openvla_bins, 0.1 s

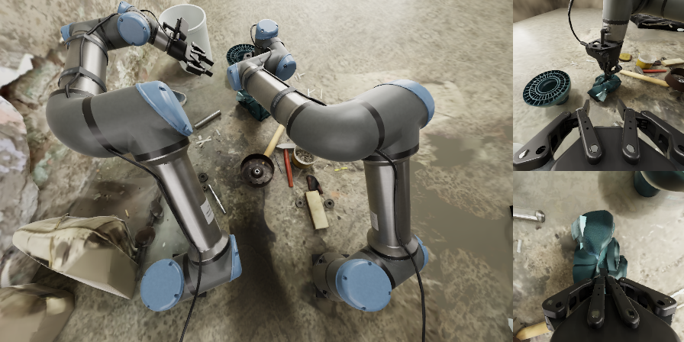R 19 -355 900, -5 35 94, 67 -68 29, 1. L -191 -431 787, 77 23 60, 3 92 -39, 57. Camera 769, 0 -40 -92

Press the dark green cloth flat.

129 129 130 128 128 128 1 128 128 128 128 128 128 167
